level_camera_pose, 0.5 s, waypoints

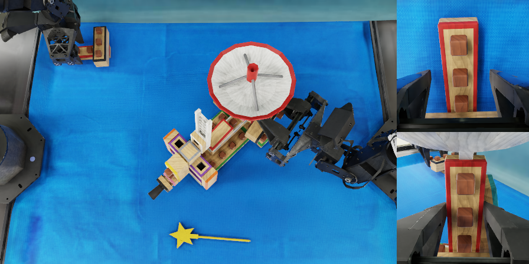R 113 647 255, -80 1 60, 60 -1 80, 31. L -321 771 456, -1 100 1, -5 -1 100, 54. Camera 791, -2 95 30, 100 2 0
R528662314420501560560499580031 L420693364499600501495499600054

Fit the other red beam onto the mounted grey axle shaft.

R528662314420501560560499580000 L420693364500600501494499600000
